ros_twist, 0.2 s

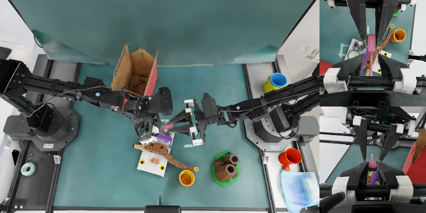R -66 -32 230, -14 97 -18, 99 15 2, 15. L -71 7 224, -8 -52 -85, -98 -9 15, 29. Camera -304 -1 906, 42 1 -91, 0 -100 -1

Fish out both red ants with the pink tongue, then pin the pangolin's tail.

right_twist: {linear: {x: 0.001, y: -0.001, z: -0.002}, angular: {x: 0.00, y: 0.00, z: 0.00}}
right_gripper: {position: 0.000}
left_twist: {linear: {x: 0.007, y: 0.031, z: 0.051}, angular: {x: 0.00, y: 0.00, z: 0.00}}
left_gripper: {position: 0.030}
